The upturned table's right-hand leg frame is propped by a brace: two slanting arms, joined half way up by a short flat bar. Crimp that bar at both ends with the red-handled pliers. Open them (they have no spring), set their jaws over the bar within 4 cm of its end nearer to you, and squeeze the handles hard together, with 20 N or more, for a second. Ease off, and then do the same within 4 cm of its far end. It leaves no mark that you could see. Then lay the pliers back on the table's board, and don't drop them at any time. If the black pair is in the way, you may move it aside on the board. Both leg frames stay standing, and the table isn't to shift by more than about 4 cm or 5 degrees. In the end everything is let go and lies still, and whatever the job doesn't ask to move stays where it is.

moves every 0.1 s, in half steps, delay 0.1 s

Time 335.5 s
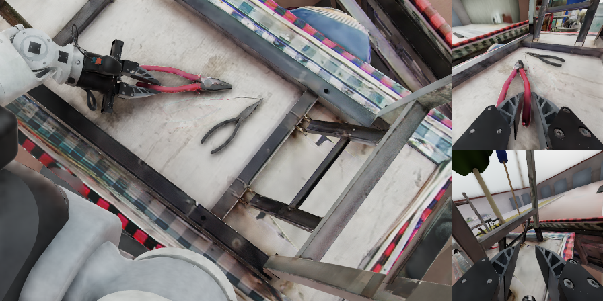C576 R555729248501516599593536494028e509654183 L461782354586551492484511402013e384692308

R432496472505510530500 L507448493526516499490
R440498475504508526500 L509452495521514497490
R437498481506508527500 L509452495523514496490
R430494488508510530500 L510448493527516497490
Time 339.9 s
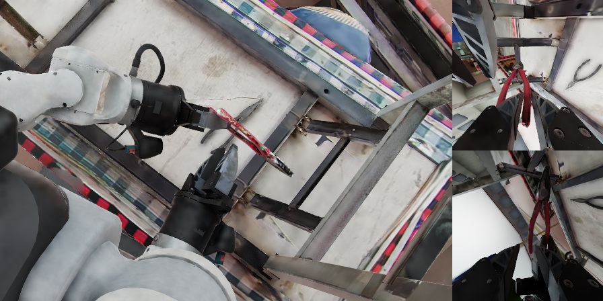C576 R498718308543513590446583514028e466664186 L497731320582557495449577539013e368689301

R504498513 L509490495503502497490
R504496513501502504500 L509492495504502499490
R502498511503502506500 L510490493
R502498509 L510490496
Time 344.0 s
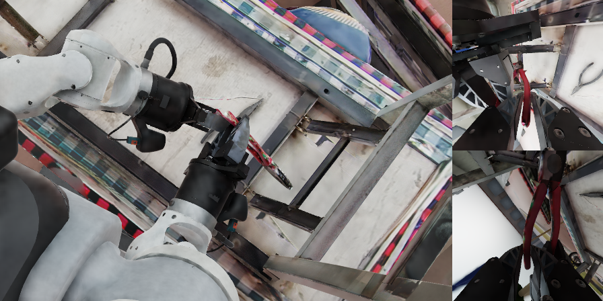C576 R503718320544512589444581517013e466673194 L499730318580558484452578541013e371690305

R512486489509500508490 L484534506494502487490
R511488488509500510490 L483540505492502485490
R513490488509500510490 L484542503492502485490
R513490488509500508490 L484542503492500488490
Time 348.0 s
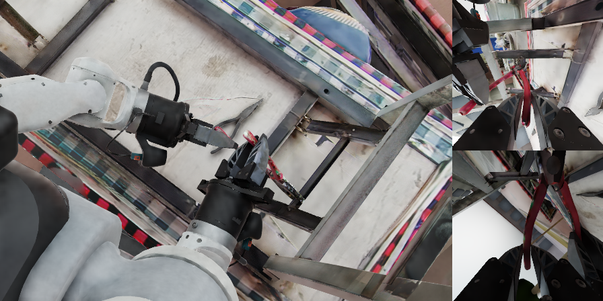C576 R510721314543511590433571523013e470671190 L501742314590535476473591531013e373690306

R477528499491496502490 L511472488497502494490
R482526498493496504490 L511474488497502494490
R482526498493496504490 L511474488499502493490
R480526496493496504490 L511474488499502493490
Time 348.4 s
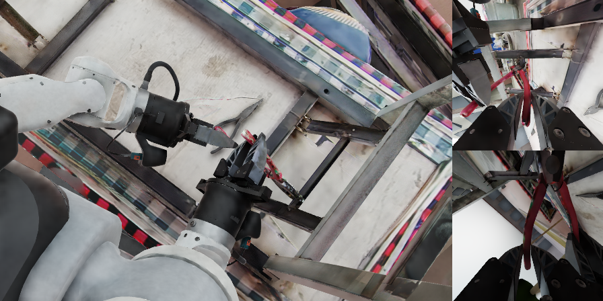C576 R509721314543512590434572522013e470671191 L501741314590536476472591532013e373690306

R480528496491496505490 L511474488498502491490
R482528498493496507490 L511474488496502493490
R483526496494496505490 L511474488496502493490
R482526495494496505490 L512474489498502491490
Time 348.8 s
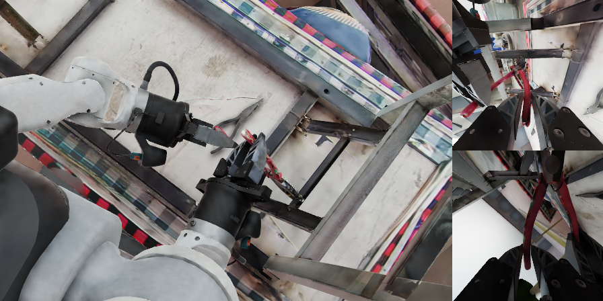C576 R509721314543512590434572522013e470671191 L501741314590536476472590532013e373690306

R482528495493498504490 L513474488498502491490
R473540494490496507490 L518464484498502491490
R465554494487494506490 L525454480496502490490
R463556495487492506490 L527450479498504489490
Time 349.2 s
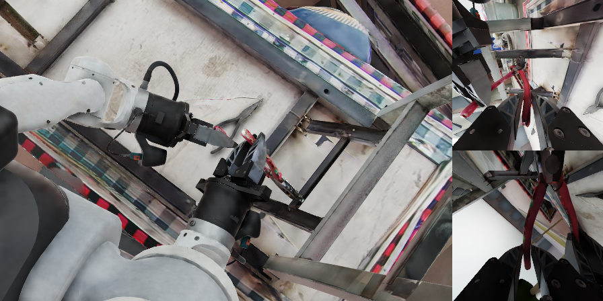C576 R509721314543512590434572522013e470671191 L501741315590537477471590532013e372690305

R462560494485492508490 L528446477496504487490
R462558491484492509490 L528446477495504486490
R462556491485492511490 L525446477495504486490
R461556489485492511490 L525446477495504486490
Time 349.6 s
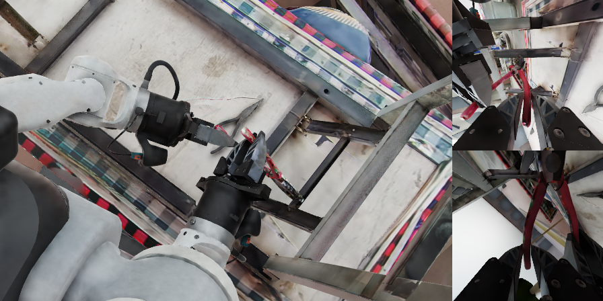C576 R509721315543511590435572523013e470672191 L501741315590538477470590533013e372690305

R461556489485492511490 L525448477495504486490
R461556489484492509490 L525448477494504484490
R461556489484492509490 L525448477494504484490
R461556489484492509490 L525448477495504486490
R461556489485492511490 L525448477495504486490
R461556489485492511490 L525448477494504484490
R461556489484492509490 L525448477494504484490
R461556489484492509490 L525448477495504486490
R461556489485492511490 L525448477495504486490
R474540489488494508490 L518466481496504487490
R485524489491496505490 L511482485496504490490
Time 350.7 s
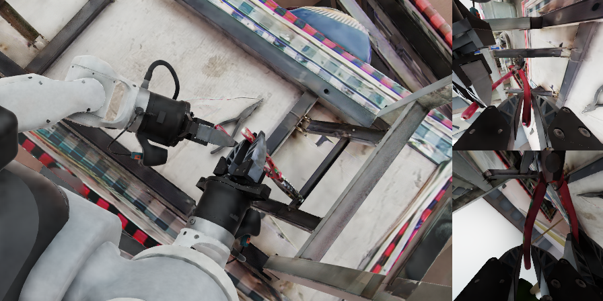C576 R509721315543511590434572523013e470672191 L501741315590538477470590533013e373690305

R495510488494500503490 L505498488497504494490
R506498489500502500490 L498514491499502499490
R510490491503502503490 L495524494
R515486492505502503490 L492532500497500500490
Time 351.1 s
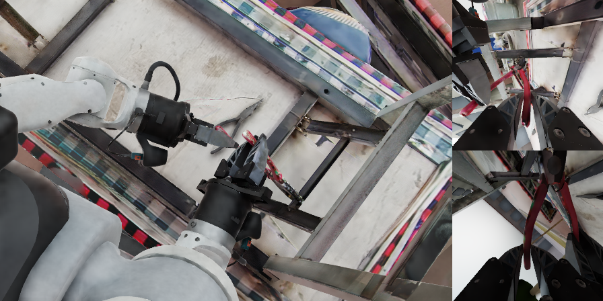C576 R510721313544512589434572523013e470671190 L501742314591535476473591532013e373690306

R515484492509502508490 L489536502495500497490
R516482491512502511490 L486540502492500494490
R509488495507500507490 L487536501
R506492497 L487532501
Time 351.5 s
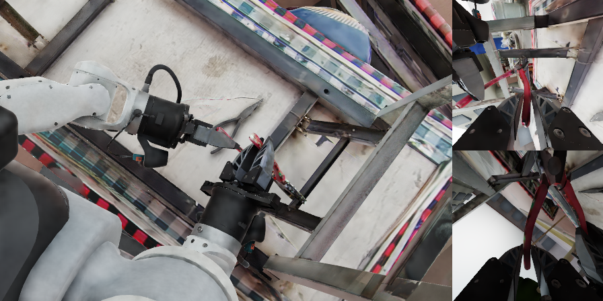C576 R512719312543510590430566526013e470670189 L502743314593527474480594528013e375690307

R494482511 L475512511501500507490
R479472521 L463496522501500507490
R474476531500500500490 L469484531
R478486536 L480482531501500504490
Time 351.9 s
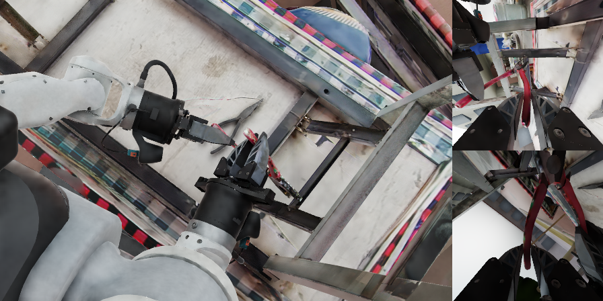C576 R509716315543510590430566526013e469671191 L499740317592528474480594527013e374689309

R500494551497498500490 L503492545500500500490
R519502563 L522504558
R524502557499500499490 L528506553499500499490
R530500551501500501490 L531504550501498501490
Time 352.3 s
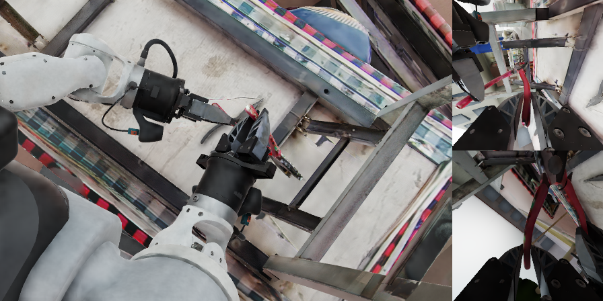C576 R511715323543511590430567525013e470675195 L501739325593527473480594527013e376689312

R537502550 L537502550
R542498553503498503490 L541498552504500504490
R538498549504498504490 L537500547504500504490
R526502535 L525502534
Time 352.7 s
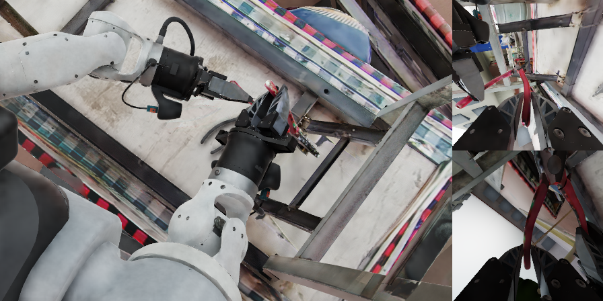C576 R519714333543510590429566526013e473682202 L508739335592528474479594527013e384689317

R520508528 L520508525
R514512525497500500490 L517514522
R513510523 L516512521
R510510520 L512512516
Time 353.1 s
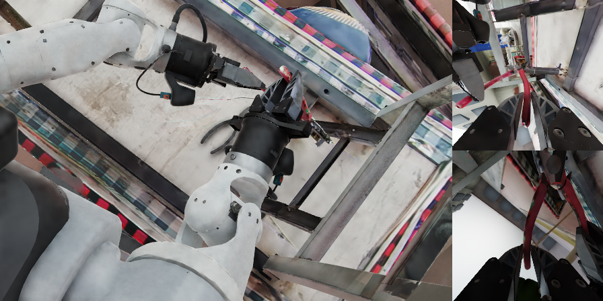C576 R524714338543509590429565527013e476686207 L513739341592529475479594528013e391688321

R506510516 L508512512499500501490
R504510513 L505512509
R502510511e514506506 L504512507
R501508510497498500490e512504505 L501510507
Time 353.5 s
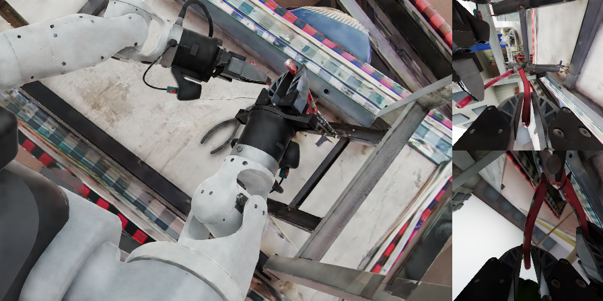C576 R526715341543510590430566527013e477688210 L516739343593528474479594527013e395688322

R500510503 L500512500
R497512497 L500514494
R499514493 L500516492
R497512497 L499512493
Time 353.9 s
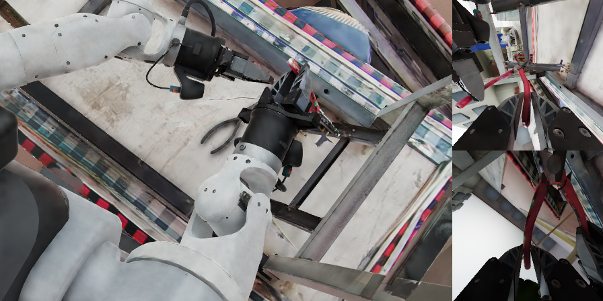C576 R527715341543510590430566527013e478688210 L517740343593528474479594527013e396688322

R496512498 L496512496
R494510500 L496510498
R494510500 L496508498
R494508500 L496510498
R494508500 L496510498
R494508500 L496508498
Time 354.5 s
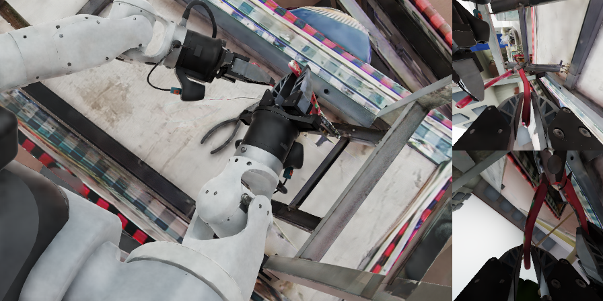C576 R527716341543510590430566526013e479688210 L517740343593528474479594527013e397688322

R496504501 L497506500
R496504501
hold
hold
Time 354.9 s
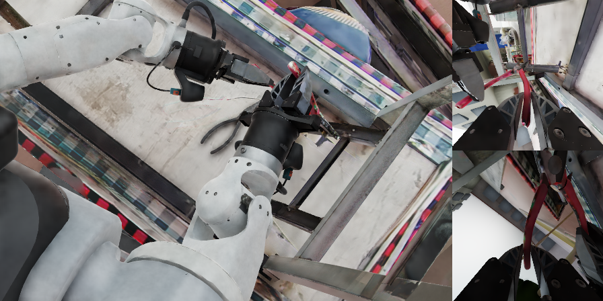C576 R527717341543511590430566526013e478688210 L517741343592529474478594527013e396688322

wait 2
R492498494501502501490 L493498495501502499490
R487496488503504500490 L485494492501504499490
R469494469 L469492471
R456492454 L454490455
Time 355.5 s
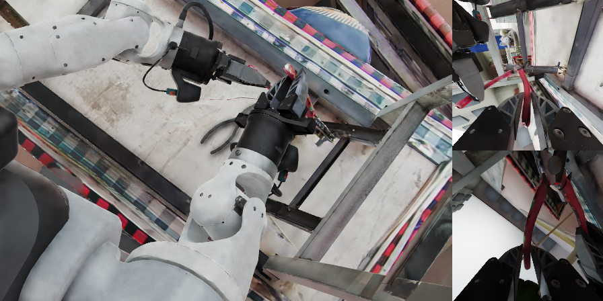C576 R525716339544510589430566527013e477687208 L514741341592529473479594529013e394688322

R467496463 L465496461
R468498459 L468496459
R463494450 L463494450
R454500439 L452496438
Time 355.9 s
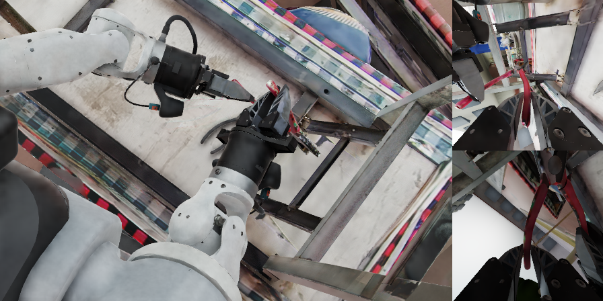C576 R517716331544509589430566528013e473682202 L507740333592529473479593529013e384689318

R472500460 L471498462
R474502459 L474498459
R469498447 L469496447
R471504453 L471502453
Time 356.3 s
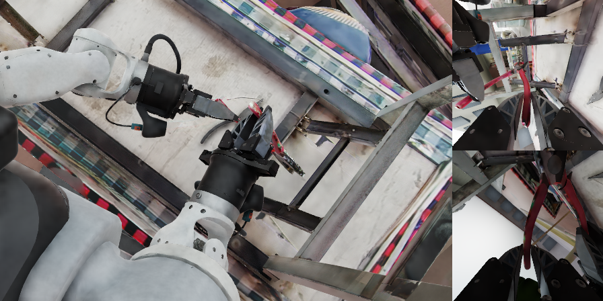C576 R511715322544509589430566528013e470676195 L500740324592529473479594529013e375688314

R486506467 L485504465
R494504473 L493502474
R501508477 L500504479
R508510485 L508508485
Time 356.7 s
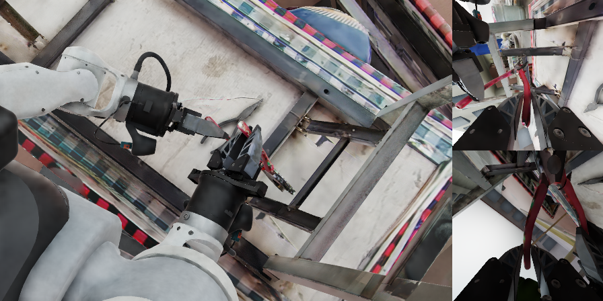C576 R507716315544510589430566528013e469671191 L497741318592529473479594528013e371688310

R516512485 L516510488
R521516484 L521514484
R522516483 L522514483
R522516483 L521514484
